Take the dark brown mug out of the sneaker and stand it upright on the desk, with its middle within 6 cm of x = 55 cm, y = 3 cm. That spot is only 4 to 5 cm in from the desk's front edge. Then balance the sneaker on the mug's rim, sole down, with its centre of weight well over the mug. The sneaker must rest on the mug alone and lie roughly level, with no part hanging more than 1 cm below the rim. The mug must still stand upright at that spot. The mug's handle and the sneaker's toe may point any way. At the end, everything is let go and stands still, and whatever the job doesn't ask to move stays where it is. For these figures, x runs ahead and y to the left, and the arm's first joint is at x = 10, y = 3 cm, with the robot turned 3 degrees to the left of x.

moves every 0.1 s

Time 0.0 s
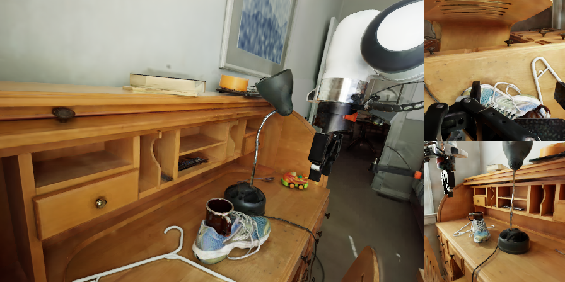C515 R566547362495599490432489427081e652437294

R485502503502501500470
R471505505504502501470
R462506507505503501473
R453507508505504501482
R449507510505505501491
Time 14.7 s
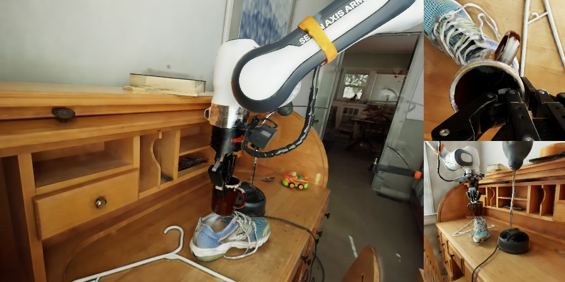C515 R512565370502600501457501410008e606447319

R538492473499481502492
R537492473500480503492
R538491473500478504492
R529491478501482504492
R533490477501481504492
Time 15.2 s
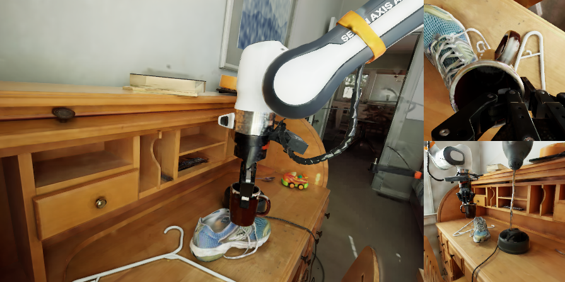C515 R526566362504600499483499402008e615442314

R536490476501479504492
R529490480501483504492
R531492479501481504492
R533494478501478505492
R533506478501476505492
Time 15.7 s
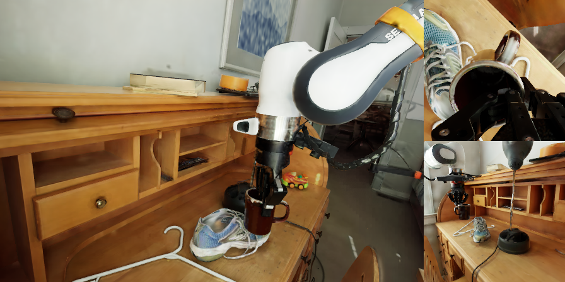C515 R537566356504600498507498400008e623439308

R532517480501476505492
R525517484502481504492
R516525490502484504492
R509530494502485504492
R504535498502485504492
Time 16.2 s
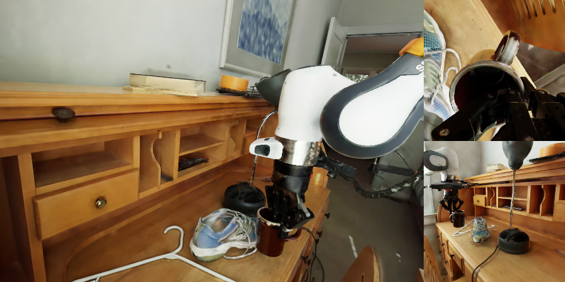C515 R547577351503600499532498405008e625438307

R501531499501488503492
R499529501501491503492
R497525503502493503492
R497521503502494503492
R498517503502494503492
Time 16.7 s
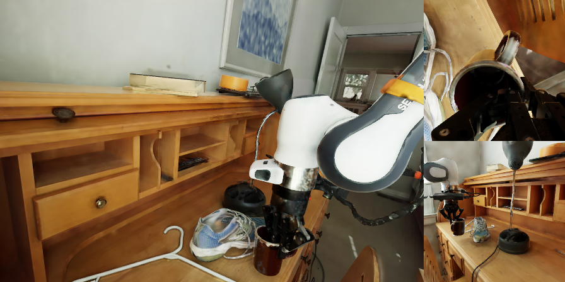C515 R548588350503600498540497408008e618441312

R498513503502495503492
R498510503502495503492
R498507503502496503492
R498506503503496502492
R498506503503497502492
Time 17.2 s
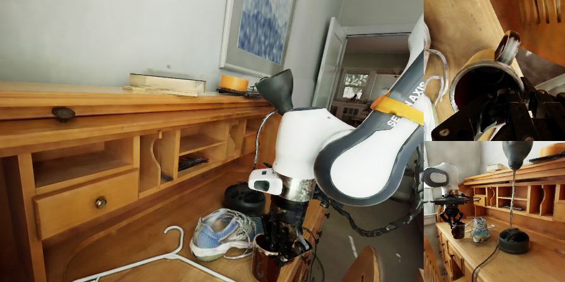C515 R548594350503600497543497410008e614442315

R498506504503496502492
R497503504503497503492
R497500504503497503492
R497498504502497503492
R497496503502498502492
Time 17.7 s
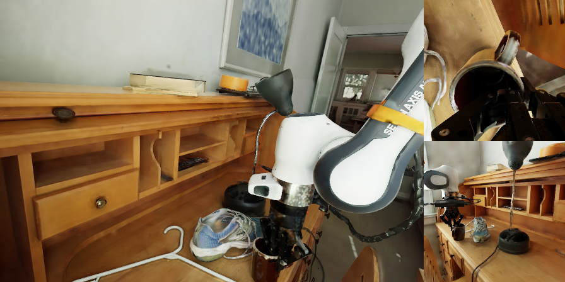C515 R548596350503600498545497411008e612443316

R497495503502498502492
R497495503502498502492
R497495503502498502492
R499496502
R500496501
